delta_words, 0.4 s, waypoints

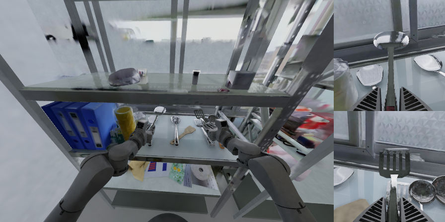R 293 437 547, -8 33 94, 99 -10 12, 20. L -103 421 509, 18 33 93, 96 13 -23, 26. Base. Camera 541, 0 50 87, 100 -1 0

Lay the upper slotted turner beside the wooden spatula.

R tipaway 0 close 20 L right 47 down 54 away 48 tipnear 11 ccw 9 tipright 4 close 26
